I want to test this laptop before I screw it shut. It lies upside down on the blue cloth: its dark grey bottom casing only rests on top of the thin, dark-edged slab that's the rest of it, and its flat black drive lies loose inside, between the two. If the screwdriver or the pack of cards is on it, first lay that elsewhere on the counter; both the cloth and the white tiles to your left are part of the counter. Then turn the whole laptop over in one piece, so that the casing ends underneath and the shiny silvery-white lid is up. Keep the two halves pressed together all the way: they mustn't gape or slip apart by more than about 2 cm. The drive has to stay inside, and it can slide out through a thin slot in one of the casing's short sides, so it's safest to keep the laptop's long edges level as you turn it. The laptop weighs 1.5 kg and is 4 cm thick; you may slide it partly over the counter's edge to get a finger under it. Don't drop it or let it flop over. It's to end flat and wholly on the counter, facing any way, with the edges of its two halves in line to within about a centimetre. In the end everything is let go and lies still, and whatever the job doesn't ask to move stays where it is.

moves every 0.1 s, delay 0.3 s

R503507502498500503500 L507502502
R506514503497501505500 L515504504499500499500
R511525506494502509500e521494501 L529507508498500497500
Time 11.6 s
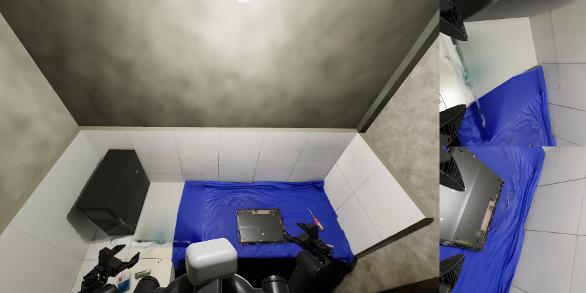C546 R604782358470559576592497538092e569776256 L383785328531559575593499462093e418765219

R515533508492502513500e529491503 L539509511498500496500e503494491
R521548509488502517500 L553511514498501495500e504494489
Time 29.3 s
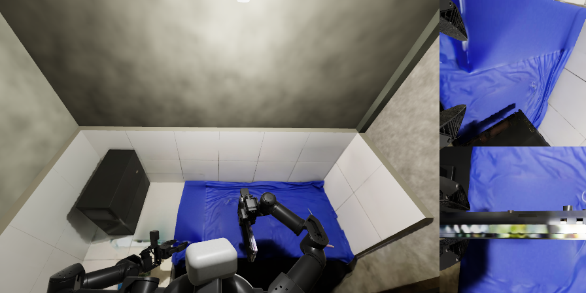C546 R542788359506600500598494519038e601718314 L447807344558558558580447473093e361711266

R501499505513469485490
R500501505514469487490
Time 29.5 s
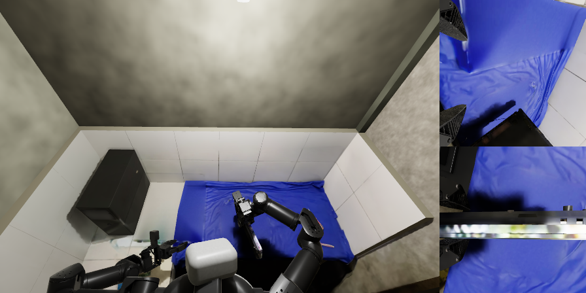C546 R543789359519598507590480539038e597713318 L447807344558558558580447473093e361711266

R500503505515470489490e498492502
R498504505516469490490e501495500
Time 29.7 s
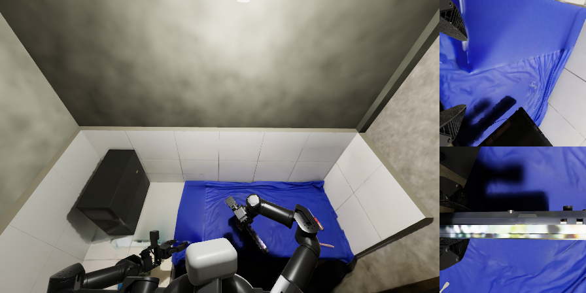C546 R543790359527594518577467555038e594710321 L447807344558558558580447473093e361711266

R499504505517468491490
R499506505518469493490
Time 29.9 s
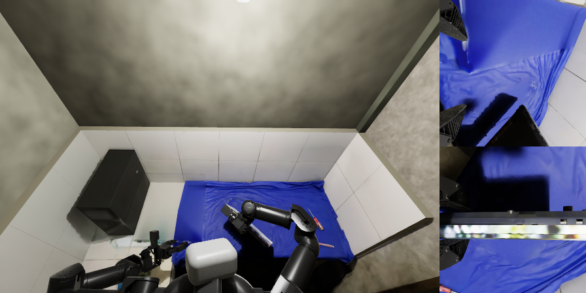C546 R544792359530590533560456567038e593709321 L447807344558558558580447473093e361711266

R499510501519470496490
R498512499519470498490e527512475
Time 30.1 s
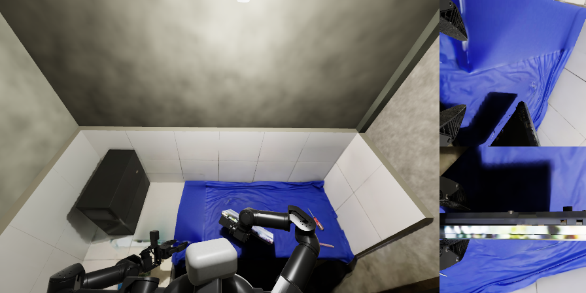C546 R544794359527583548540445573038e594710321 L447807344558558558580447473093e361711266

R497516493523472500490e528510471
R496519488527472501490
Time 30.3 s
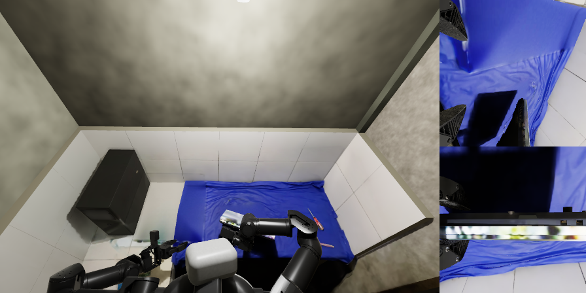C546 R544797359518576563520435573038e597714318 L447807344558558558580447473093e361711266

R496526470530479502490e515540468
R495535450531485503490e504564463
